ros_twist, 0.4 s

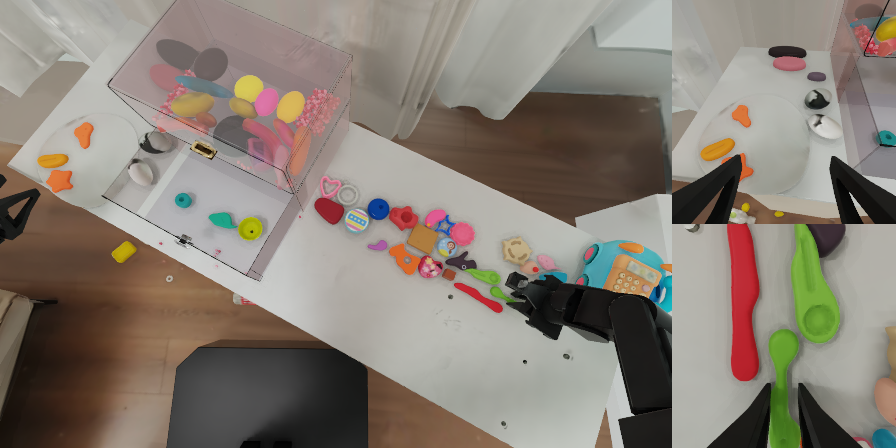R 349 -568 13, 13 23 -96, 87 -49 0, 20. L 522 373 163, 83 -31 -46, -35 -94 0, 68. Camera 339 -188 686, 24 0 -97, 2 -100 1

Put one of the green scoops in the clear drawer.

right_twist: {linear: {x: 0.015, y: 0.004, z: 0.054}, angular: {x: -0.01, y: -0.06, z: 0.01}}
right_gripper: {position: 0.015}
left_twist: {linear: {x: 0.000, y: 0.000, z: 0.000}, angular: {x: 0.00, y: 0.00, z: 0.00}}
left_gripper: {position: 0.069}
